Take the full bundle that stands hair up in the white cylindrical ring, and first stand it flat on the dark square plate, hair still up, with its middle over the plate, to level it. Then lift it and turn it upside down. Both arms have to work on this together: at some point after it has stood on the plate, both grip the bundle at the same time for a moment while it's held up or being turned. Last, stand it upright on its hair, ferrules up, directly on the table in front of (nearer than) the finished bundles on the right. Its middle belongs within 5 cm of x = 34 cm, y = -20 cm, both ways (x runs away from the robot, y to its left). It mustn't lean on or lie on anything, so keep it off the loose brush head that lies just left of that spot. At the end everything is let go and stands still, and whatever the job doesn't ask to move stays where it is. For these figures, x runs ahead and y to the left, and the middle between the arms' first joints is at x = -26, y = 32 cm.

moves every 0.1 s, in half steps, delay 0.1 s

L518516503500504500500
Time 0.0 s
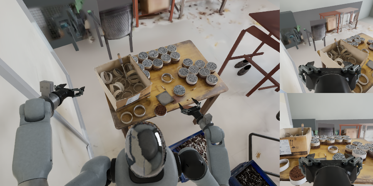C558 R570749394464525590593501537102e601758241 L410678379513559580598502483101e430627234

L536532506500506500500
L563556506498514500500
L579570507498520500500
L591582506496524498500
L597586505496528498500
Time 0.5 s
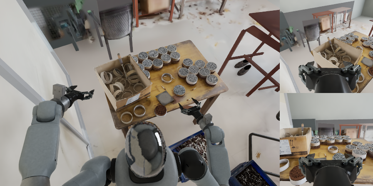C558 R570749394464525590593501537102e601758241 L423689381521559578596503472101e426627236

L596588503496532498500e443500544
L596588501496532498500
L596584499496532498500
L596584497496534500500
L594584498498534500500
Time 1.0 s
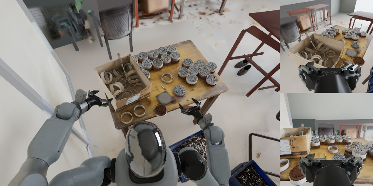C558 R570749394464525590593501537102e601758241 L448711382542560568584501446101e414626251

L594584496498532498500
L594584494496526498500
L594584494496524500500
L594582492498518500500
L592582490498512498500
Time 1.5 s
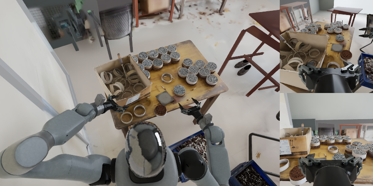C558 R570749394464525590593501537102e601758241 L471732382557561555569501427101e406626278

L595584485498508500500
L593586486
L595584482
L595584480
L593582480
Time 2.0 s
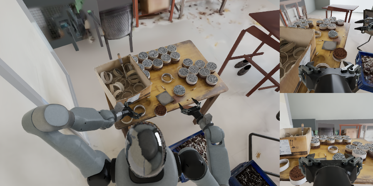C558 R570749394464525590593501537102e601758241 L497755381559561553566501425101e414633314

L591582480
L579570485e533576606
L569560489e514582587
L554542494
L542532493
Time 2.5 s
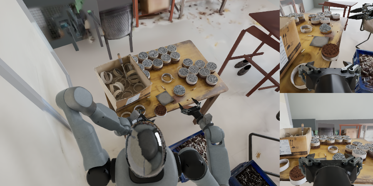C558 R570749394464525590593501537102e601758241 L514772377559562552566500425101e424647339

L522516499e496534524
L508504499e481522509
L500498502
L502498500
hold
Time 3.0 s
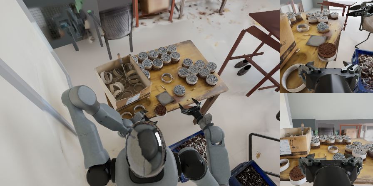C558 R570749394464525590593501537102e601758241 L518775377560561552565500424101e426653345

L515510515
L526520530
L537528542e492560535
L543530545e486572537
L541526545
L539520541
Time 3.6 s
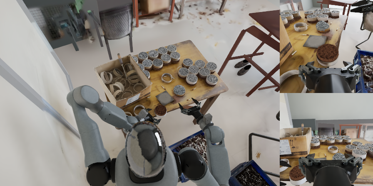C558 R570749394464525590593501537102e601758241 L526781384560562551565500424101e426663351

L532518532e493550520
L526514524e479554515
L517506521
L513500515
L509502507500500500461e480530503
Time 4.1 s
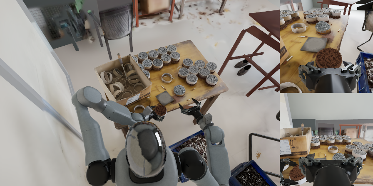C558 R570749394464525590593501537102e601758241 L532785391560561552565500424101e426673355

L504502502500500500461e472536502
L500500502500498498470
L500500500500498500482
L500502500500500500482
L500500498500500500482
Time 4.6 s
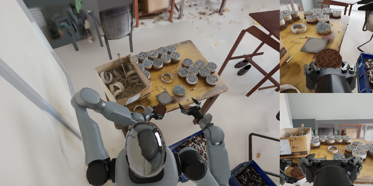C558 R570749394464525590593501537102e601758241 L533785392560561552566500425081e423677355

L500500500
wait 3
L503478508
L507458518
L520444553
L528446582e492494495
L529462602e500514504
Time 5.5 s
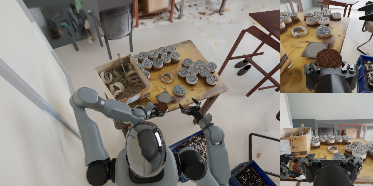C558 R570749394464525590593501537102e601758241 L536778397559562551565500424081e423674354

L529482600
L524506587
L521514575
L512528551e509546515
L506532536e499552512
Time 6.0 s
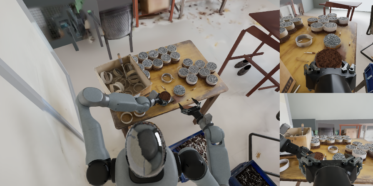C558 R570749394464525590593501537102e601758241 L542778417560561552565500424081e427679357

L503526520
L503516514
L502506506500500498521
L500502502500500498521e492514501
L500498502500500500516e492510499
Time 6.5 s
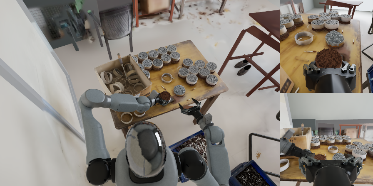C558 R570749394464525590593501537102e601758241 L543783421560561552566500425089e427687359

L498500502500500500505
L500496504
hold
hold
hold
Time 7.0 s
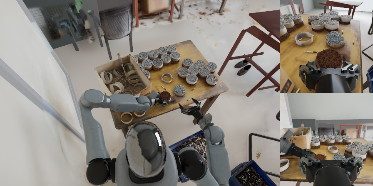C558 R570749394464525590593501537102e601758241 L543783421560561552566500425100e426688359

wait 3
L500500500500500500462
L500500500500500500462
L500500500500500500471
L498502500500500500482
L500502498500500500482
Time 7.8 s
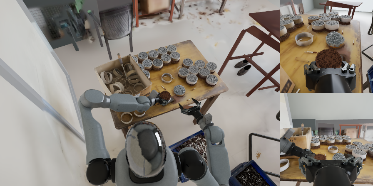C558 R570749394464525590593501537102e601758241 L543783421560561552566500425081e426688359

L500502500500500500482
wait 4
R494498496497498512500 L500488498
R487498493494496524500 L500478498
R488496495489494541500e512488499 L500462498
R486496495485492551500e522482501 L504446498e479488491
R490504497482492553500 L506434496503504488490e459498487
R488504497482490557500 L507430489504506478490
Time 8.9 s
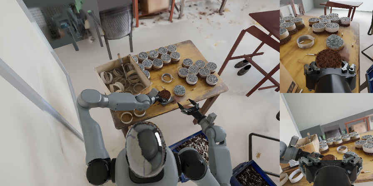C558 R565747392451518585584535541102e602757241 L543776420561560552565499424081e423686357

R486500499484490561500e511496507 L501432484506508472490
R488500501482490561500e522484502 L507428480508512465490
R488510501480490558500 L503436480508510465490
R488508501480490559500 L503440480508510465490
R488504503482490561500e515492507 L506440478508512463490
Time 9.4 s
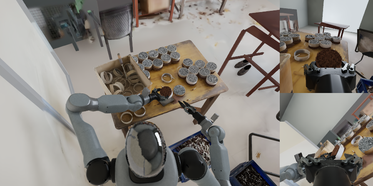C558 R560746391437499578546580539102e603758243 L543759417579537549557487419081e409690352

R488504503482490559500e529480508 L503442480508510463490
R484510501480488558500 L503444480508508465490
R484508501480488561500 L502444478508508467490
R484504503482490561500e517494513 L504446478506508472490e487518493
R482504503482490559500e529482514 L503448480506508476490e492516495
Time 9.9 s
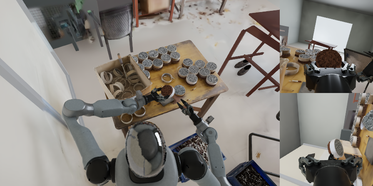C558 R556744392438473574490596526102e604759246 L544746411590508543544477413081e402699348

R478508501480488558500 L501454482505506480490
R478506501482488559500 L499462486503504484490
R478502503485490551500e515498521 L501464488503504488490
R480502503487492545500e530488526 L503468488503504490490
R480502501490492533500 L501478492502502494490
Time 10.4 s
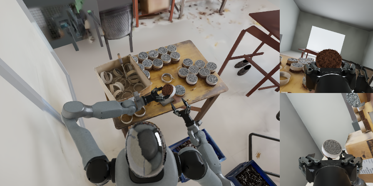C558 R552743392450455574441580509102e607759250 L544737407592493539536474410081e400703347

R480504501492494525500 L502488496
R492500503495498514500e513496513 L502492498e494512494
R494502500e517490511 L502492500e494512496
L500492500
L500492500
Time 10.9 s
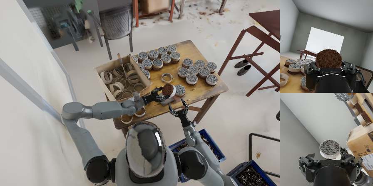C558 R549744393455451575429570503102e610758253 L545735406592491538535473410081e399705346

L500496500
hold
hold
hold
hold
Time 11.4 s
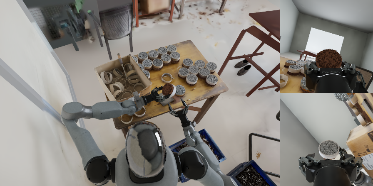C558 R549744393455451575429570503102e610758254 L545735406592491538534473410081e399705346

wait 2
R489486519
R477472538
R467462544e514510553
R467464546e512512555
R471468540
R476474534
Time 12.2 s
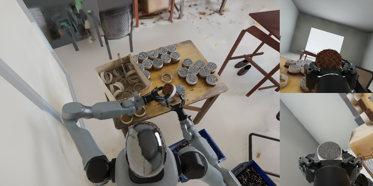C558 R543737403456452575429570504102e612761263 L545735406592491538534473410081e399705346

R484482523
R489488517
R495496508500500498460
R498500502500500498460
R500502500500500500470
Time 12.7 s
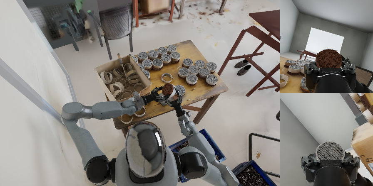C558 R540734407455451575429571504090e611763269 L544734406592491538534473410081e399705346

R500500500500500500476
R500500500500500500476
R500500500500500500476
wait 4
L500500498500500500521
L500500498500500500521
R514500505 L488500495500500500516
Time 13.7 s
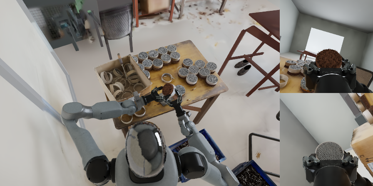C558 R540734407455452575430571503087e612762269 L544734406592491538534473410089e398705346

R529498512 L477502490500500500505
R556498522499502484490 L459504483
R574498531498502470490 L448504475
R589498534499504452490e565422506 L452504479
R591504534498504438490e566408503 L465504480
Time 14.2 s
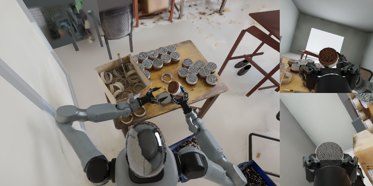C558 R552734412449460576441581503087e619754270 L535735403592491538535473410100e392704341

R588504532498504436490 L481500489
R580506529498504436490 L494498496
R574512525498504434490
R572512525498506434490 Le496510496
R568512523498506436490 Le496512494
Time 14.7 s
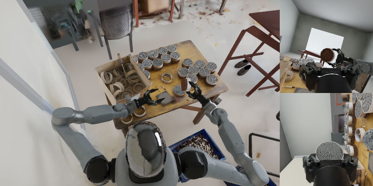C558 R573738420438497579497600501087e633731272 L532736401592491538534473410100e389704338

R566512522498504438490
R566512524498504438490
R564514524498504436490e515448519
R560516522498504436490e515446521
R560522522496504436490
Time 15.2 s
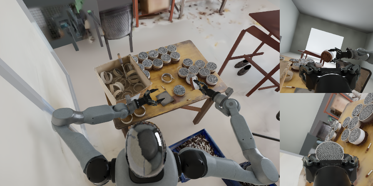C558 R590743425451534580554584497087e637719275 L532735401592491538534473410100e388705337

R559528520496504436490
R556528522498502438490
R554538522496502438490
R556546522496504436490
R552556521496502440490
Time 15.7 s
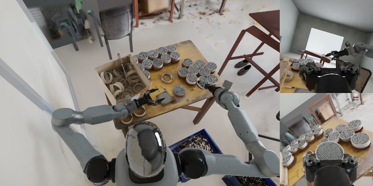C558 R608752431483557580592538492087e639710282 L532735401592491538534473410100e388705337

R547568517496502446490
R541576515497502460490
R533582512496500472490
R529578508495500484490
R520570507
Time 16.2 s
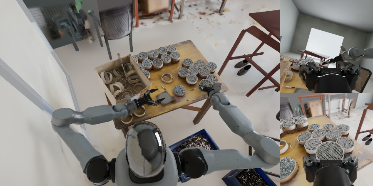C558 R620769436507561579599501490087e639700292 L532735401592491538534473410100e388705337

R514556505
R510548503
R504536502
R502526502
R500512502
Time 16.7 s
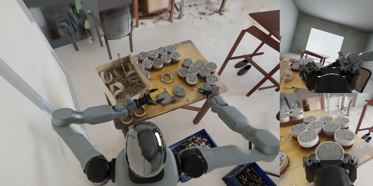C558 R622782437509561578599500490087e638696298 L532735401592491538534473410100e388705337

R500504502
hold
hold
R498500500502500500515
R498500500502500500515
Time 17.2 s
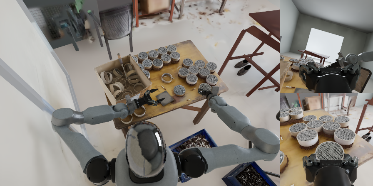C558 R623782437509561579599499489087e638696299 L532735401592491538534473410100e388705337

R499492488500500500512
R498482476500500500504
R495460460
R490446447
R488440445
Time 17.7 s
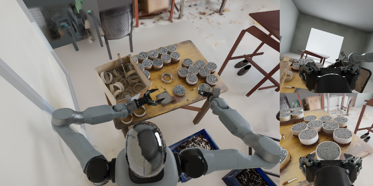C558 R623778430509562578599499490100e639702289 L532735401592491538534473410100e388705337

R486438447
R489446459
R492458466
R495476484
R498490496e502490496
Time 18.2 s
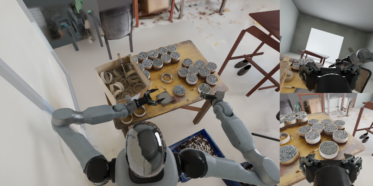C558 R621767419508561578599500490100e638715272 L532735401592491538534473410100e388705337

Re502486502
hold
hold
hold
hold
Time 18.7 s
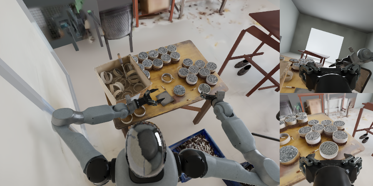C558 R621766418508561579599500490100e638714272 L532735401592491538534473410100e388705337

hold
hold
hold
hold
hold
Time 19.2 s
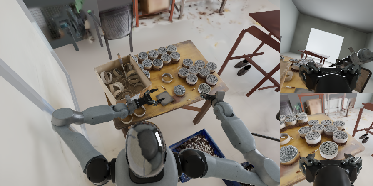C558 R621766418509561579599500489100e638714272 L532735401592491538534473410100e388705337

hold
hold
hold
hold
hold
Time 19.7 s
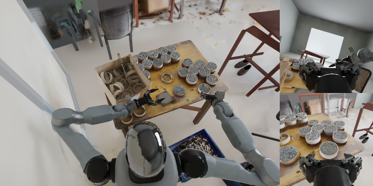C558 R621766418509561579599500489100e638714272 L532735401592491538534473410100e388705337

hold
hold
hold
hold
hold
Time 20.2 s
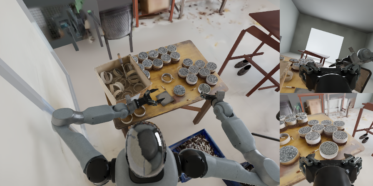C558 R621766418509561579599500489100e638714272 L532735401592491538534473410100e388705337

done
